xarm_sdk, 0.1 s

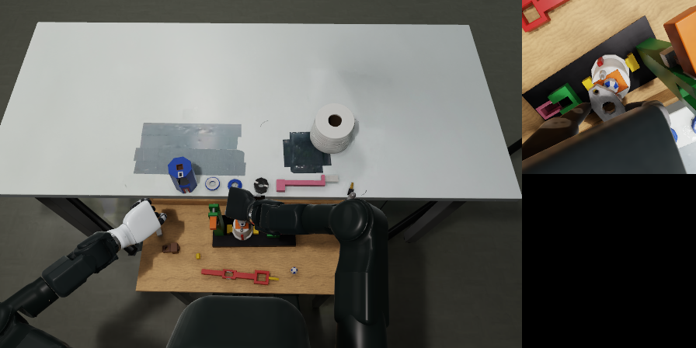R 460 38 74, 2 0 -100, 47 88 0, 34, tips -17 86 194, -10 135 187, -19 101 133, -40 110 125, -61 122 120. L 427 302 87, 15 9 -99, 52 -85 0, 72, tips 62 70 158, 54 173 156, 50 112 118, 72 114 107, 94 120 97. Camera 77 -37 1145, 44 2 -90, 5 -100 0
right.set_servo_cartesian([459.6, 38.3, 73.9, 179.8, 0.9, 151.7])
right.set_gripper_position(298)
right.move_thumb(-16.7, 86.5, 194.4)
right.move_index(-9.7, 135.0, 187.0)
right.move_middle(-18.6, 100.6, 133.4)
right.move_ring(-40.0, 109.8, 125.4)
right.move_little(-60.8, 122.2, 120.1)
left.set_servo_cartesian([427.1, 301.7, 87.4, 180.0, -9.8, 31.4])
left.set_gripper_position(613)
left.move_thumb(61.5, 70.1, 157.7)
left.move_index(54.5, 172.9, 156.3)
left.move_middle(50.3, 112.0, 117.9)
left.move_ring(71.8, 114.1, 107.0)
left.move_little(94.1, 119.6, 96.7)

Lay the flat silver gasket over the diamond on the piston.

right.set_servo_cartesian([462.3, 45.1, 62.4, 179.4, 0.0, 148.4])
right.set_gripper_position(120)
right.move_index(-9.7, 134.9, 187.0)
left.set_servo_cartesian([427.0, 301.6, 87.4, 179.9, -9.9, 31.4])
left.set_gripper_position(637)
left.move_thumb(61.5, 70.5, 157.8)
left.move_index(54.5, 172.3, 156.4)
